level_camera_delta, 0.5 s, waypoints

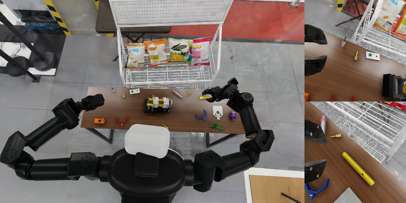R 359 1195 476, -28 93 23, 62 36 -70, 37. L -340 1139 439, 24 83 51, 33 42 -85, 25. Camera 1327, -1 94 35, 100 1 0

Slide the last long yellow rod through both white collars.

R519538521476565520499 L500500500500500500501
